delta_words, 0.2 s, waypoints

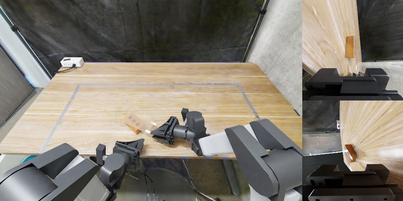R 4 575 328, -84 33 43, 30 94 -14, 26. L -47 578 292, 23 25 94, 18 -96 21, 26. Camera 622, -1 73 68, 100 1 0

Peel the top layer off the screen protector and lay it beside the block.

R left 7 up 2 away 12 tipaway 1 cw 1 open 1 L right 1 up 6 away 10 tipaway 2 tipright 1 close 1
